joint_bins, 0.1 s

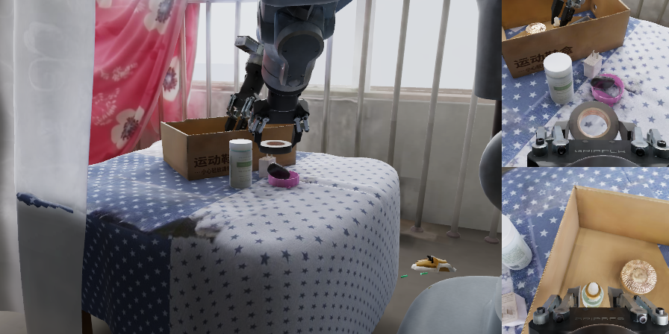R joints 38 68 -112 59 85 -8 -38, 636 -93 79, 15 48 -87, 95 -31 0, 34. L joints -28 -23 90 -121 -74 19 -5, 411 90 122, 39 -56 -73, -82 -57 0, 59. Camera 38 789 298, 50 -82 -27, -85 -52 0

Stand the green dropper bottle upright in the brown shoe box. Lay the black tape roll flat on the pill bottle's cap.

132 126 128 133 128 127 128 87 128 128 128 128 128 128 128 120
